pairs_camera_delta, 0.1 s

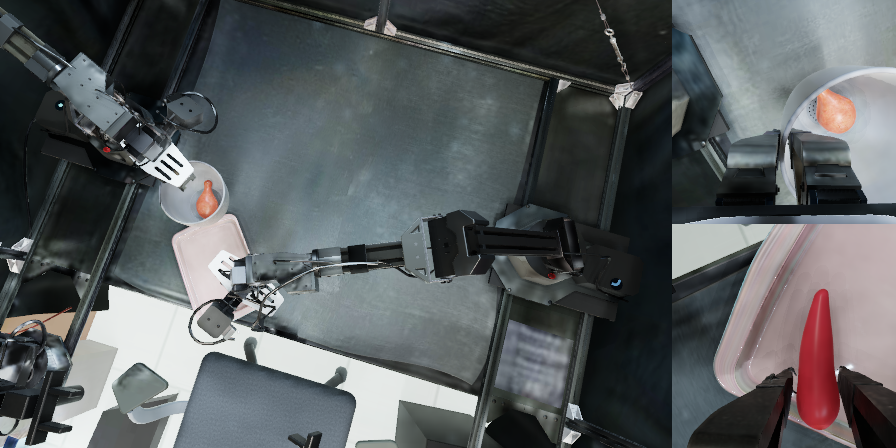R -197 132 910, -30 28 91, -77 -64 -6, 20. L -318 -93 855, 3 21 98, 79 60 -15, 5. Camera 960, 0 -19 -98

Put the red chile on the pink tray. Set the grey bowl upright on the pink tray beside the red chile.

R: position x=-2 y=+11 z=+12 rotation rx=-0.5 ry=-0.5 rz=-0.5 grip=+12 | L: position x=-2 y=-1 z=+5 rotation rx=+0.9 ry=-0.9 rz=+0.2 grip=-5
